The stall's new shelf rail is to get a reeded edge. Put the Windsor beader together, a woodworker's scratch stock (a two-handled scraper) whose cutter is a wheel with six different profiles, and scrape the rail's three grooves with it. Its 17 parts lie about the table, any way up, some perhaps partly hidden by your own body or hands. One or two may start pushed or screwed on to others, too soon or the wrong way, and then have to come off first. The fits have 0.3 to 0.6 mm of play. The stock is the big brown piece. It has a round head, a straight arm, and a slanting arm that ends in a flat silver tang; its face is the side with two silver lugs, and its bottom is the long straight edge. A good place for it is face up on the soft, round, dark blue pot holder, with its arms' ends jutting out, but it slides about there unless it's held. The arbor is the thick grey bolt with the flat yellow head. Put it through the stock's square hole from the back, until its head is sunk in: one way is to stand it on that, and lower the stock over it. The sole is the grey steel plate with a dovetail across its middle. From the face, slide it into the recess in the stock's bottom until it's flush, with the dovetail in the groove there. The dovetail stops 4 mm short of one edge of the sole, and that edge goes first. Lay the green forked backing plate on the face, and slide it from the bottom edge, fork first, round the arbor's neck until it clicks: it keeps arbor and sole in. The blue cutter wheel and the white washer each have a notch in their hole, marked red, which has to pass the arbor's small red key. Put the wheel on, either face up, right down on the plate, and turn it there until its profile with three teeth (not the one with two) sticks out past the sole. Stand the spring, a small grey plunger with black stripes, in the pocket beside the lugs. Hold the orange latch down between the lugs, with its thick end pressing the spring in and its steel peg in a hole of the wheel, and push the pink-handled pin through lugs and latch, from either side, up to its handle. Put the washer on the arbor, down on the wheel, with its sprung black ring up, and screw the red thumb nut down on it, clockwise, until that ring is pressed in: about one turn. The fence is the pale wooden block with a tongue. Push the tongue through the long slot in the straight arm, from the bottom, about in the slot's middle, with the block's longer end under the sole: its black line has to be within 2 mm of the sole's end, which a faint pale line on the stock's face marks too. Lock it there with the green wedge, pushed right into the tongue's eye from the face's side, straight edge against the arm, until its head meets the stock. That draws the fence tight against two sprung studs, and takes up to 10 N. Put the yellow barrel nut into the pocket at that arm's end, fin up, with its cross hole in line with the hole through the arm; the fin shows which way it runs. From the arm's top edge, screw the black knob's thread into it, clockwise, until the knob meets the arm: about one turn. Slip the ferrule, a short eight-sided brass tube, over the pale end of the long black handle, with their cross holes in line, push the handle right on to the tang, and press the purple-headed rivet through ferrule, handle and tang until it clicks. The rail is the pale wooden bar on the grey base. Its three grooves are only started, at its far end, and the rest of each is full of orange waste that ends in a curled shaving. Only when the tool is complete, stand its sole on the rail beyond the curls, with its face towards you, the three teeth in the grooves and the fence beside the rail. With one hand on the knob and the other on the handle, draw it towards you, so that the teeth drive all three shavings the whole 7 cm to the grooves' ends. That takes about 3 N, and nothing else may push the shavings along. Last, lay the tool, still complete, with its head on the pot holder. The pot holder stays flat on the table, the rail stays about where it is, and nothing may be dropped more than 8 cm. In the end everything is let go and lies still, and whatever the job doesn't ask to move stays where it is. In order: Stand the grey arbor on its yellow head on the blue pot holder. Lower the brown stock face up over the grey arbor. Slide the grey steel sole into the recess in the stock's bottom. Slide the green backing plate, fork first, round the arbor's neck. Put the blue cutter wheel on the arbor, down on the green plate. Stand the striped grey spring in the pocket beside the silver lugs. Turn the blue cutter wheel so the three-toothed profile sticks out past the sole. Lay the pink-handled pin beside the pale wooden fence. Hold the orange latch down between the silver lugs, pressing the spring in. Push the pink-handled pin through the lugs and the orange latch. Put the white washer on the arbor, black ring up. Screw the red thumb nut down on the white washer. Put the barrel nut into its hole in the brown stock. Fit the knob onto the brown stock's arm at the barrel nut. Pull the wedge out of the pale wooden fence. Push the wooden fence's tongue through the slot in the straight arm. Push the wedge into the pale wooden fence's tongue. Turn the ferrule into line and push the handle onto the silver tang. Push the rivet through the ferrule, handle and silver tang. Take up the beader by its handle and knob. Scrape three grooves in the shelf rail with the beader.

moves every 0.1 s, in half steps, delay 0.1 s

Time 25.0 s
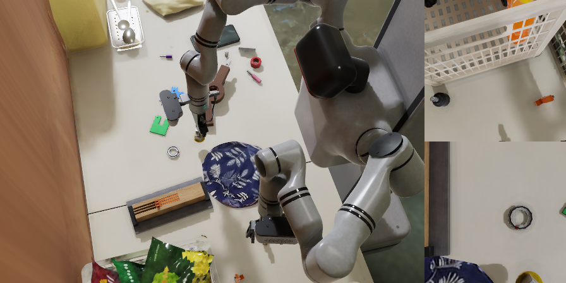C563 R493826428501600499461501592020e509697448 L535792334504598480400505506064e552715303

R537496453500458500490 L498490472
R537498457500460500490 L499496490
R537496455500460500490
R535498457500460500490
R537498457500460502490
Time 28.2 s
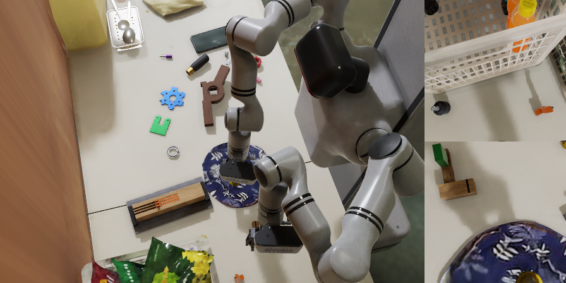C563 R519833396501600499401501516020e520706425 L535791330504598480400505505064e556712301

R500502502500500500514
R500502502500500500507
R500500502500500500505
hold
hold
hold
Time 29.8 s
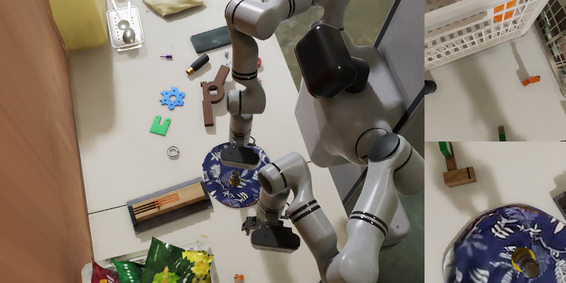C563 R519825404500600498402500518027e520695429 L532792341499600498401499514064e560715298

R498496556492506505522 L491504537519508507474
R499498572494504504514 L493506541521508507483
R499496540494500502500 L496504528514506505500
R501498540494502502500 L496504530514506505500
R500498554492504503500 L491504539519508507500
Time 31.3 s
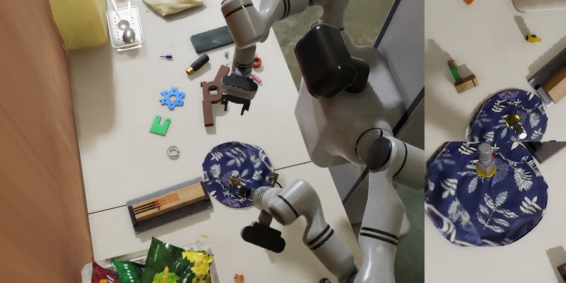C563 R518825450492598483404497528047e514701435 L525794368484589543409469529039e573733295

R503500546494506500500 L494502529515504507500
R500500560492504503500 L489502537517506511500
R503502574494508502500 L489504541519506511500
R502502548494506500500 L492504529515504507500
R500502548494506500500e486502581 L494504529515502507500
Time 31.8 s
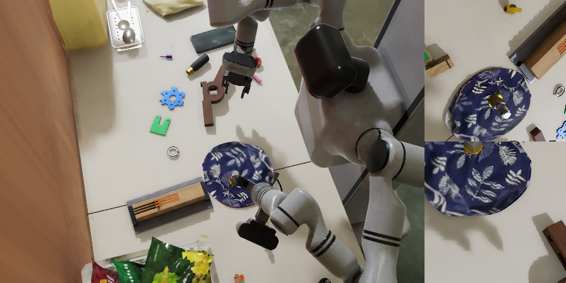C563 R519825464491597479406498533047e506706454 L523794376480581555414458529039e578741297

R498500560492504503500e489502599 L491504537517504511500
R500500578494508502500 L491504543519506513500
R500500552496506500500 L494502529515504507500
R500500550496504500500 L494502529515504507500
R498500560492504503500 L491502537517504511500
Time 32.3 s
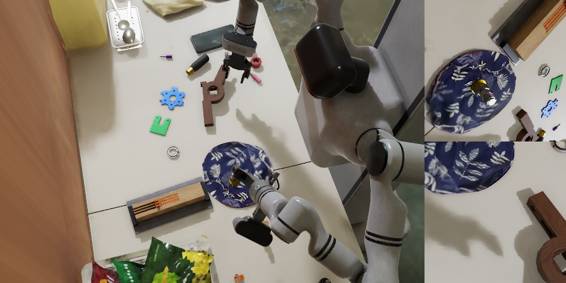C563 R519825478489596473407499536047e505708473 L520795384476570567420446528039e583749300

R502502578494506502500e517506591 L491504543519504511500
R504500552e515500563 L494502529513504509500
R500500552496504502500 L494500531515502509500
R499500562492504503500 L491502539519504513500
R504500578494506500500 L489504545521504513500
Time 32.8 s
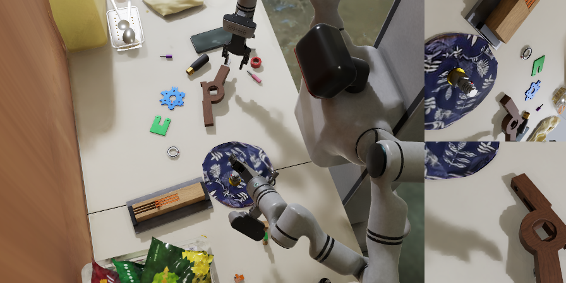C563 R518825494486594469408499540047e509710489 L518796393472558577428434523039e587757305

R505500548 L494500531514502505500
R505502540496502500500e519506539 L493500539519502509500
R499500540494502502500e523508542 L488502549523504518500
R503500540 L493500543519502511500
R501500514 L493496537517502509500
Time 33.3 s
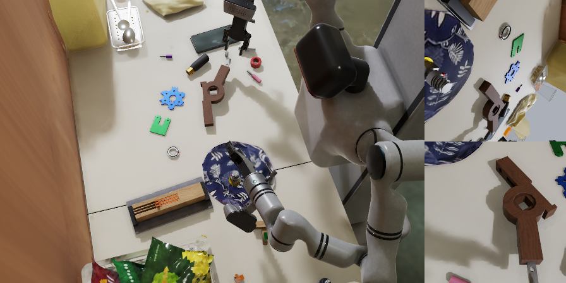C563 R519825505485593466409500542048e513713499 L516797403469542586437424514039e590765314

L490498533515502511500
L494500531515500507500
L494498527513502507500
L495500520510502505500
L497498518508500503500
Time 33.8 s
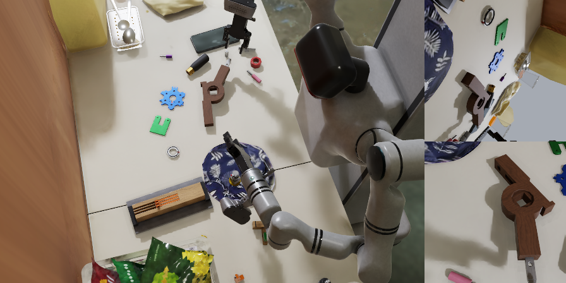C563 R519825506484593466409500542048e514713500 L514797409468530590444417508039e591770321

L497498516506500504500
L497500514506500506500
L497500516508502505500
L499498514506502502500
L498496506
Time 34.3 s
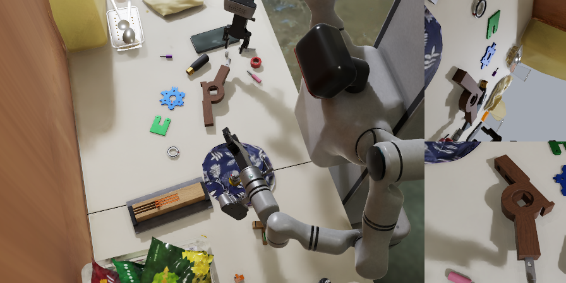C563 R519825506484593466409500542048e514713500 L513797413468524592448415504039e591772325

L498496502
hold
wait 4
R491508481
R479514461
R470520444
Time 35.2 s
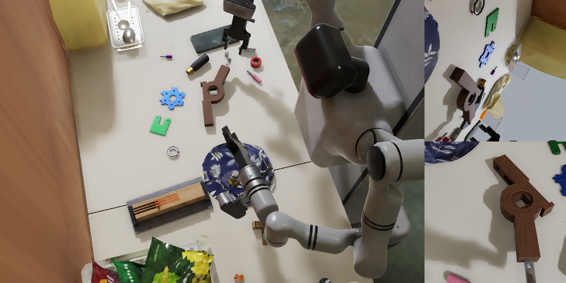C563 R517826502484593466410500543048e513713498 L513797413468523592448415504039e590773325

R472522446
R481518459
R488518473
R490522479
R495514484
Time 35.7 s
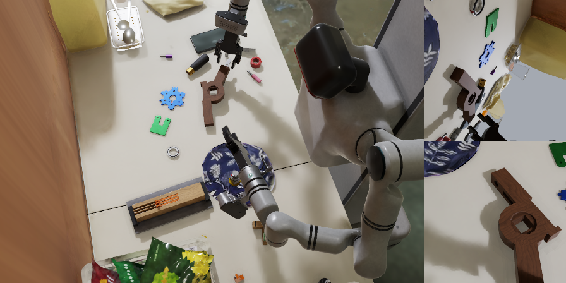C563 R512831493484593466410500543048e509714492 L513797413468523592448415503039e590773325

R497516490
R497520492
R499518490e502508504
R502516494e502506504
R500514498
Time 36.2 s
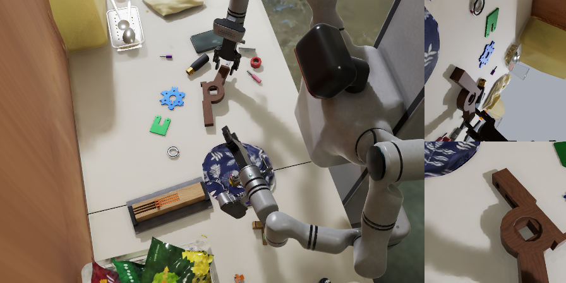C563 R511835490484593466409500542048e509717491 L513797413468523592448415503039e590773325

R500516498
R502514494
R502512496
R502510498
R502508498
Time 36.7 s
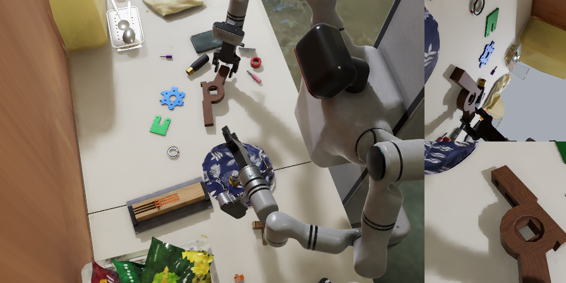C563 R510838490484593466409500542048e509719491 L513797413468523592448415503039e590773325

R502504500
hold
hold
hold
R502502500500500498460
R502502500500500500460
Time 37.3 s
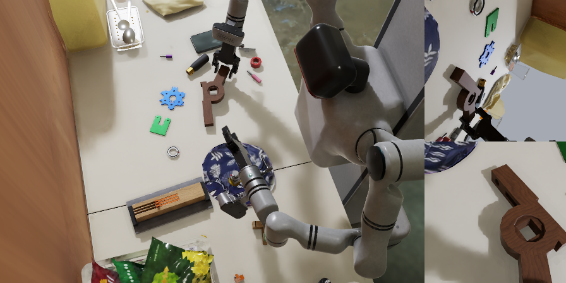C563 R511838490484593466410501543035e509719491 L513797413468523592448415503039e590773325

R500500500500498500465
R502500500500500500471
R500500500500500500471
R500500500500500500471
hold
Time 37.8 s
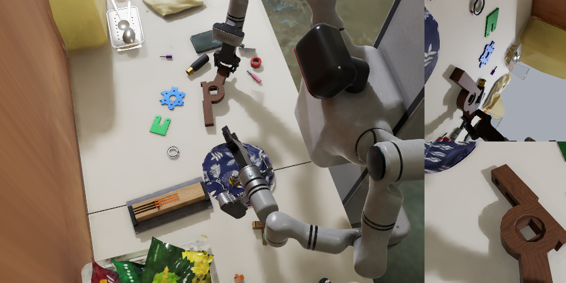C563 R511838490484593466409500542030e509718491 L513797413468523592448415503039e590773325

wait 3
R500480500
R500462500
R493446490494504498490
R491442481490508499490
R494444466481512493490
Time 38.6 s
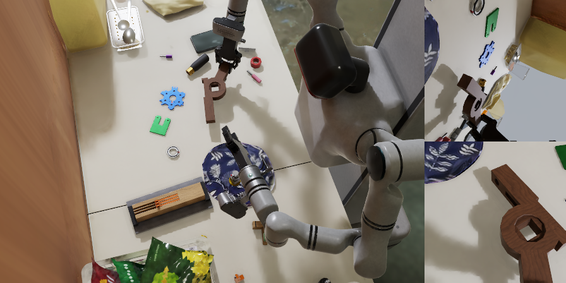C563 R512829488486592464410504544030e509713490 L513797413468523592448415503039e590773325

R495448452475516488490
R494450448473514488490
R496450448471516486490e507482514
R498450450471516484490e509484513
R498450450473514484490
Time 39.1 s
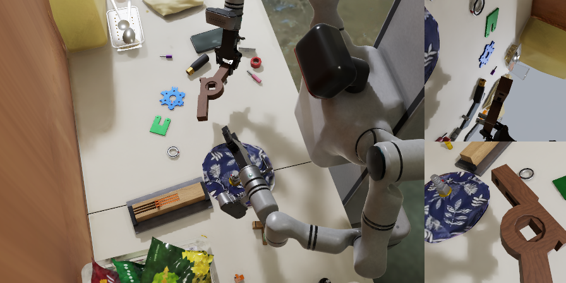C563 R512817476492583444420528553030e510708491 L513797413468523592448415503039e590773325

R498450448473514482490
R498448446473514482490
R498450446473514482490
R498448446472514480490
R498448448472512480490
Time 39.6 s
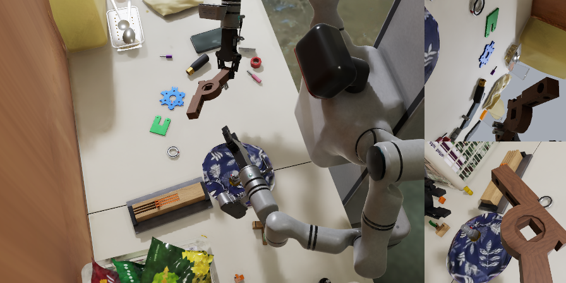C563 R512805463497568427436554554030e510707492 L513797413468523592448415503039e590773325

R500450448472510478490
R502450446472510476490
R502450446472510478490e502502504
R502450446474508476490e502502504
R500450450474508476490
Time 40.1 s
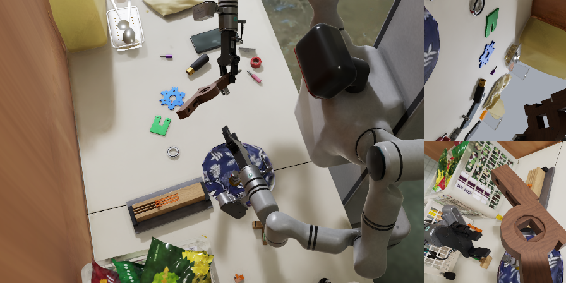C563 R513793450503550413456578544030e510709491 L513797413468523592448415503039e590773325

R500448448474508476490
R502448448474508474490
R500450450474506476490
R500450450474504476490
R501460460480502479490
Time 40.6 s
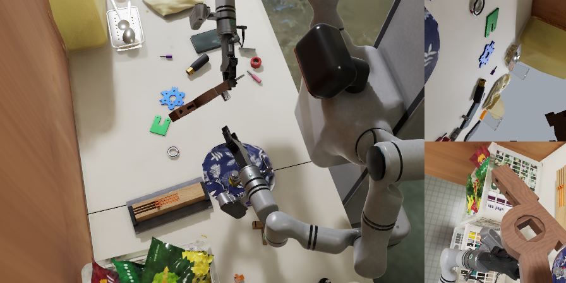C563 R514781438506529405478594527030e509711490 L513797413468523592448415503039e590773325

R500470470485502487490
R499482482494512450490
R499490492502522412490
R500496496505524403490e498500496
R498494496505524403490e500496500
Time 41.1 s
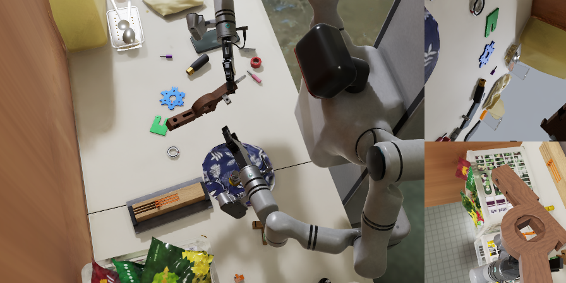C563 R514778434507523403537590524030e508713487 L513797413468523592448415503039e590773325

R498494500507524401490
R498494500507524401490
R498492494500512446490
R498494494497502490490e502498506
R498494496e503494508
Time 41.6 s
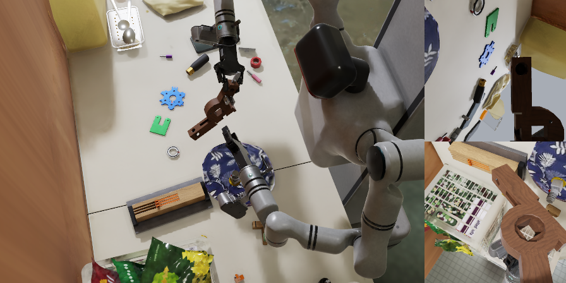C563 R514778433508523403585550518030e507714486 L513797413468523592448415503039e590773325

R498496502
R498496500
R496496500
R498496500
hold
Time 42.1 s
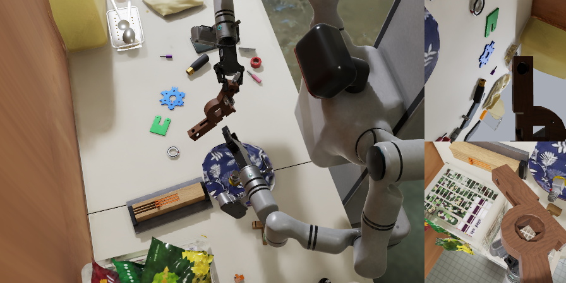C563 R514777434507523403585550518030e508713487 L513797413468523592448415503039e589773326

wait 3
L481512509
L461524517
L450526526502500502500
L452522528
L466514523
L476508522
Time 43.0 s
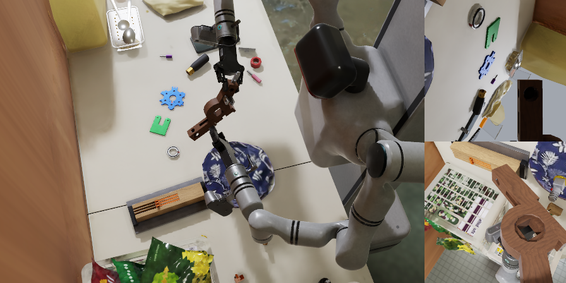C563 R514777434507523403585550518030e508713487 L503803418468523592448415503039e580774331

L480508524e474494502
L487504517e481492491
L491504513
L491506513
L493504519
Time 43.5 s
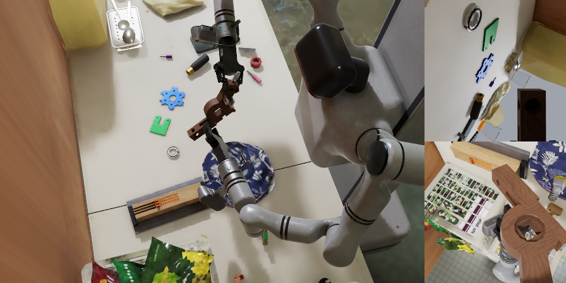C563 R514777434507523403585550518030e508713487 L500805422468522592448415503039e575773332

L497504512
L497504510e491494493
L495504510e489494491
L493504511
L495504512
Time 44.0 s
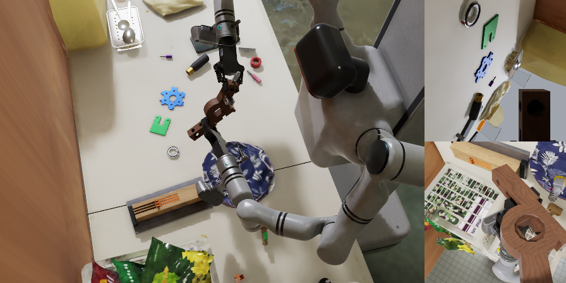C563 R514777434507523403585550518030e508713487 L498806425468523592448415503039e573773332

L499502510
L498502504
Le497496490
Le497496490
hold
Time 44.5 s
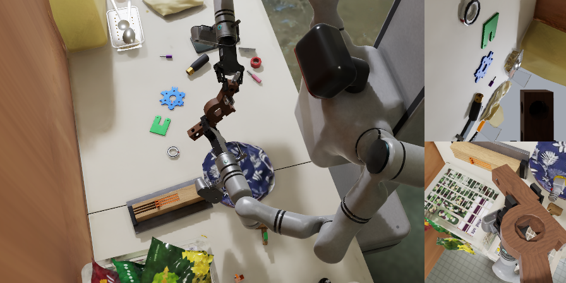C563 R514777434507523403585550518030e508713487 L498806427468522592448415503039e572772333

L500502498498498502460
L500500500500500500460
L502500500500500500471
L500500500500500500471
L500500500500500500471
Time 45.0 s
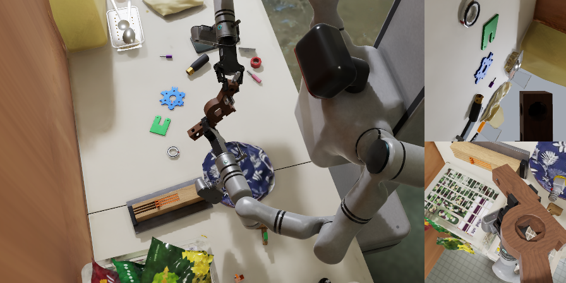C563 R514777434507522403585550518030e508713487 L498806427468523592448415503029e571772332

hold
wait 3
R500500500500500500514
R500500500500500500508
R500500500500500500506
hold
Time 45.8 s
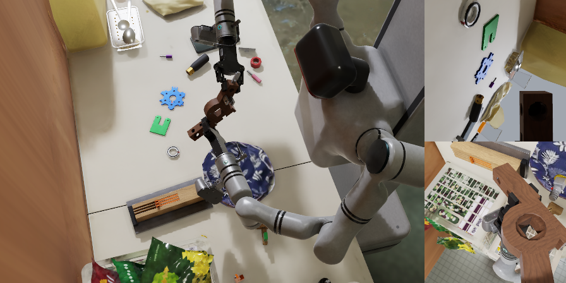C563 R514777434507522403585550517038e508713488 L498806426468523592448415503029e571772332

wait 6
R497496520
R497492540
R506496552502500504500
R514502551504498506500
R532522522511494511500e512484523
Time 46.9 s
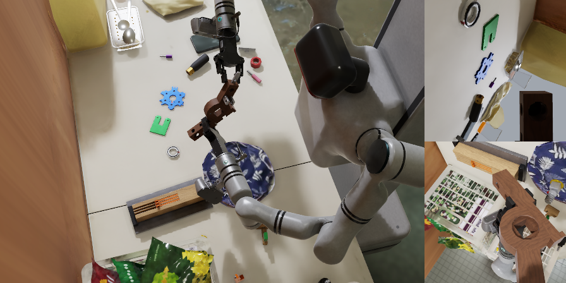C563 R515776443507524403584551519038e509713491 L498806427468523592448415503029e571772332

R546540493513492517500e505480508 Le495492486
R549542480513492515500 Le493492484
R549546478515492515500 L500498494498498494490
R550546474515490517500 L503504490493498490490
R544544477513490515500 L503508486493498490490
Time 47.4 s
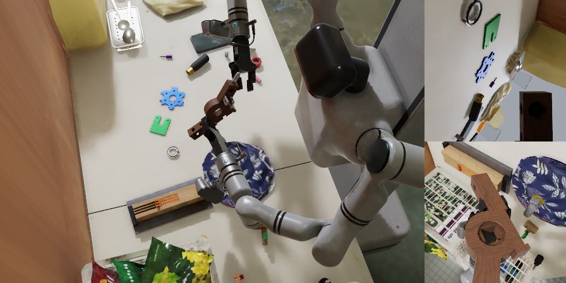C563 R527788439509538408572562532038e509711491 L498806426468525591444417503029e570770328

R534548473513488515500 L503510482489496483490
R528554466515486517500 L504512478486494475490
R520540472511488513500 L502508478487496485490
R508542469511488513500 L502512474485494485490
R499554462515484517500 L506512473484492477490
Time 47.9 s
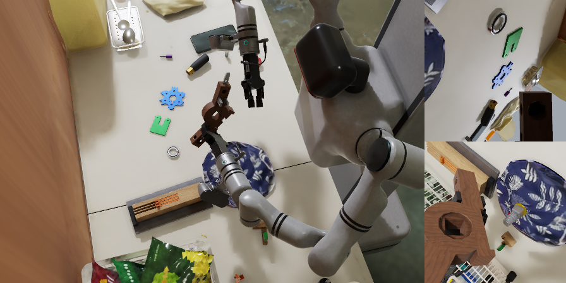C563 R532800432511550414559566547038e507711485 L499807422469539587429430507029e565763320

R500540466511488513500 L502510476487496485490
R494538468511486513500e494496470 L500510474487494485490
R487550463515484515500e491496461 L506512473484490477490
R488536467511486513500 L500508476487494487490
R496528476509488507500 L498508472485494485490
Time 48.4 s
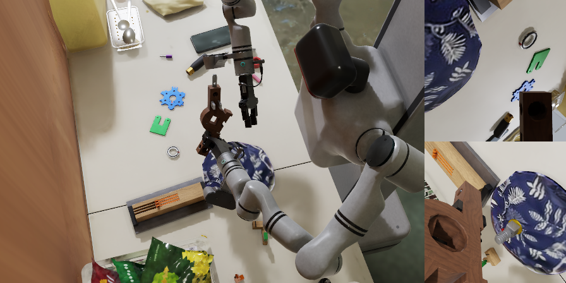C563 R529811424514561422543567560038e505710477 L500809417472553580418444508029e556748313

R494530478507488508500 L506514468482486473490
R497520482504492506500 L504510466478486478490
R502506494 L501508464478486480490
L507508465478486480490
L509508465478484480490
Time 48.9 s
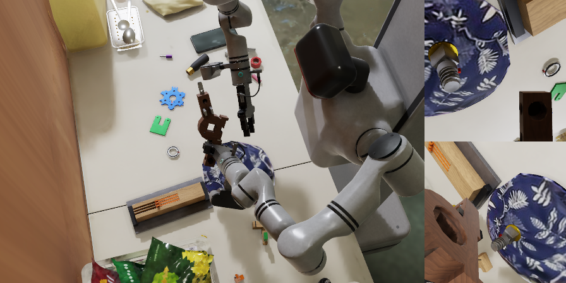C563 R528815421516564425538566565038e504711472 L503812410477571566405469501029e545731313

L513508465478484480490
L517508465478482480490e487472513
L526510466478480480490e489484513
L530512470478480478490
L536512471476482480490
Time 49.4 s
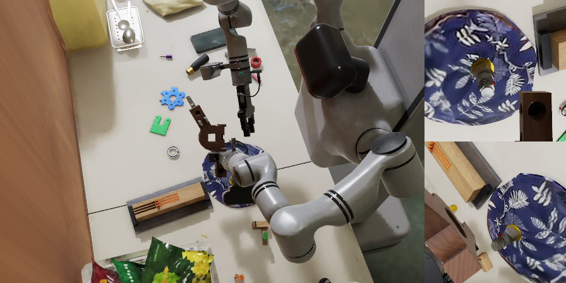C563 R528814421516564425538566565038e504711472 L509814403483586548402488486029e539722318

L536508475478480480490
L542510473477480482490e484492527
L544512471477478482490e484498529
L546512475477478482490
L544510473477478482490
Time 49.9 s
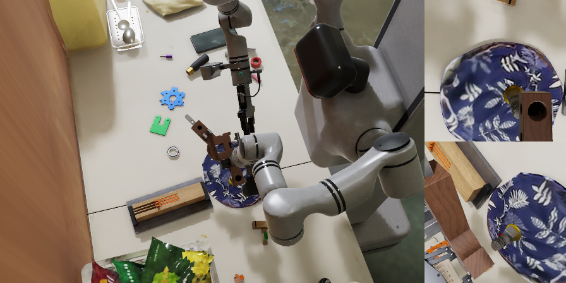C563 R528814421516564425538566565038e504711472 L518816397490596526406500465029e534718326

L546510475477478484490
L546512473475476486490
L546512473475478488490
L542512473477480488490e489506541
L525508480485490491490e495510520
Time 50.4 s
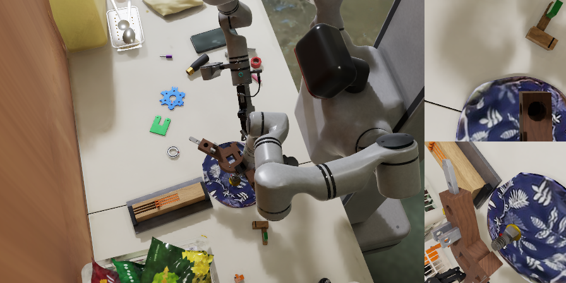C563 R528814421516564425538566565038e504711472 L528818392497600506416501445029e530717336

L515516487492496495490
L513524487494494496490
L515526487494494496490
L509516489
L505514490
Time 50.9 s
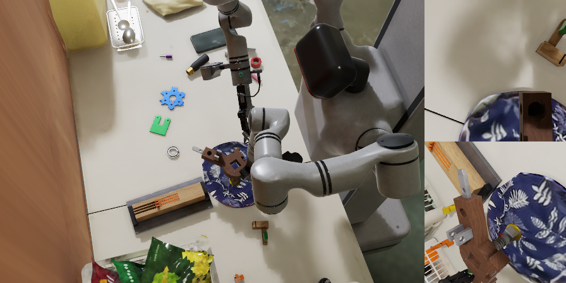C563 R528814421516564425538566565038e504711472 L531822391499600502419500442029e529721340

L503516488
L505518490e504522494
L505518492e504524494
L505520490
L505516490
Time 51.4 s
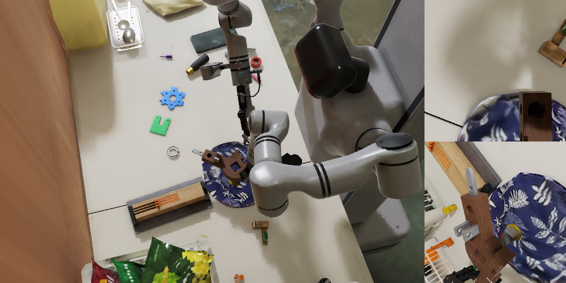C563 R528814421516564425538566565038e504711472 L530825391499600501419500442029e530725340

L505510490
L505504492
L503504490
L503504490
L502502494
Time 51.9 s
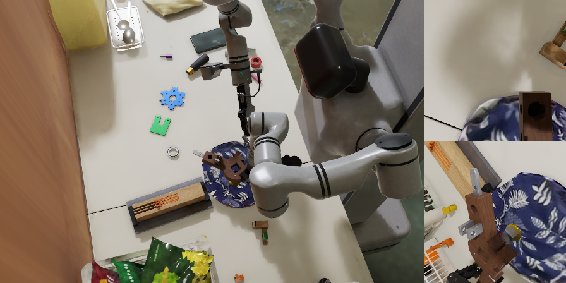C563 R528814421516564425538566565038e504711472 L531826390500600501419500442029e530725340

hold
hold
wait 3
L502506498496500496490
L502512498492502495490
L504510502494502496490
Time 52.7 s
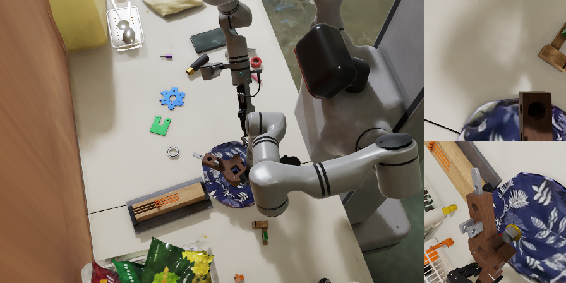C563 R529814421516564425538566565038e504711472 L530828389502600498419500442029e530725341

L504504502
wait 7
L502504500
L502506500
L500508502
L498508502e504520498
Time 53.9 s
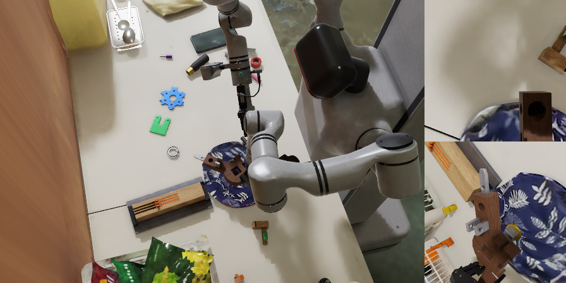C563 R529814421516564425538566565038e504711472 L531829389502600496418500442029e530727343

L498508502e506522496
L500510502
L500506502
hold
hold
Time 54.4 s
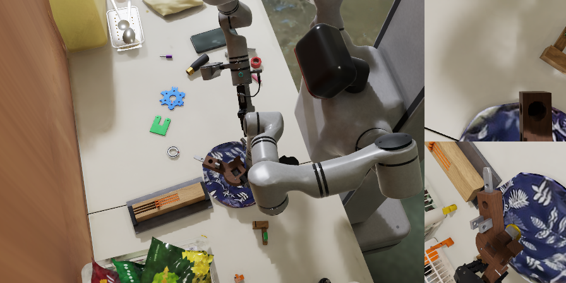C563 R529814421516564425538566565038e504711472 L531831389503600496418500442029e530730343

hold
L498508502
L500518502
L500522502
L500520502
L500512502
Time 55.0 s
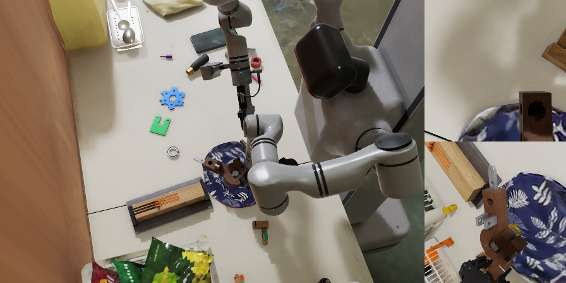C563 R529814421516564425538566565038e504711472 L531834389502600497418500442029e531732343

L502510500e508522497
L500512500e508526497
L502516500
L500508502
hold
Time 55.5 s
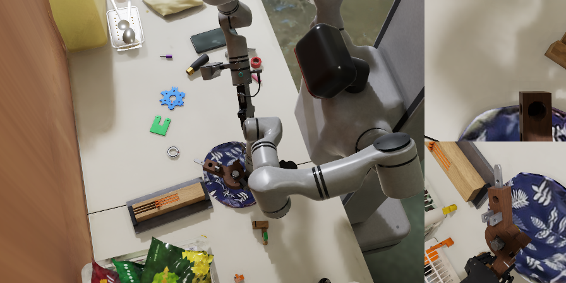C563 R529814421516564425538566565038e504711472 L531837389502600497418500442029e532736343

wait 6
L500502502
L500506502
L500508500
L500508498
L500504498
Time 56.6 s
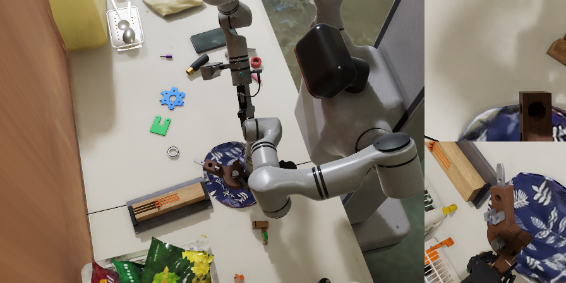C563 R529814421516564425538566565037e504711472 L531838390502600497418500442029e532737343

Le506512498
Le504512498
hold
hold
hold
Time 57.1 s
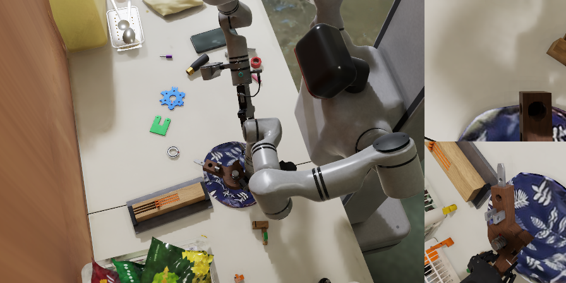C563 R529814421516564425538566565037e504711472 L531838389502600497418500442029e533738343

L502506500
L500512500
L500514500
L500514500
L500516500
L500514500
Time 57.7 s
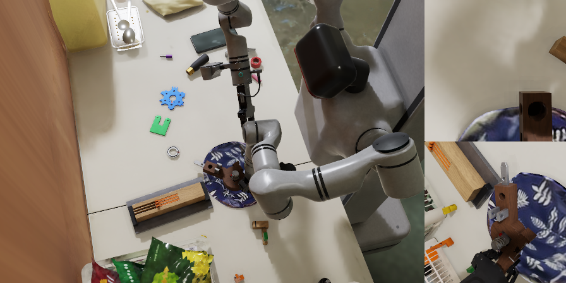C563 R529814421516564425538566565037e504711472 L531842389502600497418500442029e533740343

L500508500e508516501
Le506514500
hold
hold
hold
